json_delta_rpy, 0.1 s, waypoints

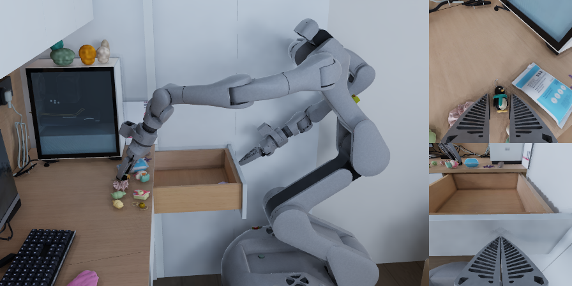R 221 -243 -54, 82 0 -57, -1 -100 -1, 0. L 735 21 32, 45 -26 -85, -51 -86 0, 42. Camera 561 1720 768, -10 -93 -34, -99 11 0

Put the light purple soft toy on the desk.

{"right": {"position": {"x": 0.0, "y": -0.1, "z": 0.2}, "rotation": {"roll": 0.0, "pitch": 0.1, "yaw": 0.0}}, "left": {"position": {"x": 0.3, "y": -2.0, "z": 0.4}, "rotation": {"roll": 0.1, "pitch": -0.1, "yaw": -0.6}, "grip": 0.37}}
